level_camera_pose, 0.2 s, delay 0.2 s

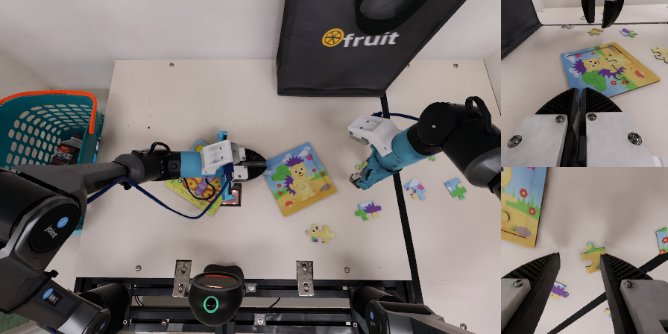R 270 546 151, -5 100 1, 71 3 70, 51. L 21 565 168, 91 39 11, 11 2 -99, 4. Camera 585, -1 96 28, 100 1 0
R568637288495600501571503570051 L505641292591539511511502401004

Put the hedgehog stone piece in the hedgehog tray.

R574639290495600500542502591052 L502648291587548511513500401003
